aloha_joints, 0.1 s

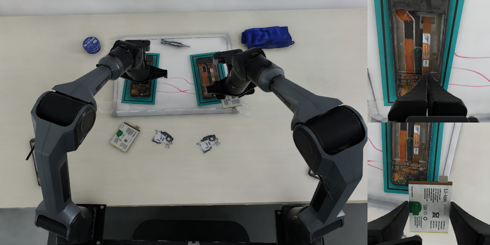R joints 25 115 -77 0 50 12, 369 -131 64, 11 4 -99, 19 -98 -2, 59. L joints -20 128 -90 0 50 -24, 428 142 25, 8 -1 -100, -2 -100 0, 0. Camera -2 1 847, 33 1 -94, 1 -100 -1
[-0.352, 2.242, -1.563, 0.004, 0.870, -0.414, 0.00, 0.434, 2.009, -1.347, 0.004, 0.866, 0.202, 0.59]

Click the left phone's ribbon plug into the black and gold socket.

[-0.348, 2.239, -1.564, 0.006, 0.877, -0.413, 0.00, 0.444, 2.134, -1.602, -0.012, 0.987, 0.246, 0.49]
